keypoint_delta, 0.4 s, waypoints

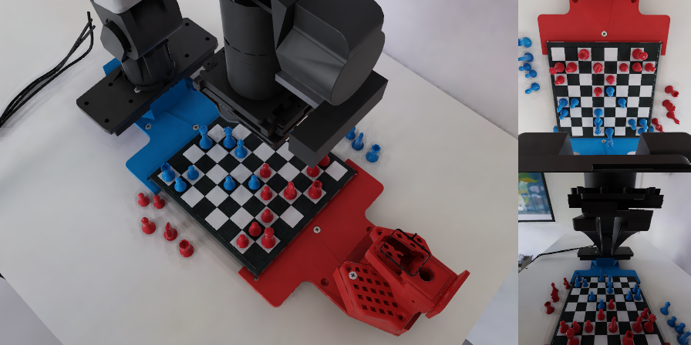R -28 425 295, 2 100 -2, -68 0 -73, 19. Camera 560, 0 89 45, 100 0 0

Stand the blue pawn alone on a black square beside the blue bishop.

R491510489496500497501500505
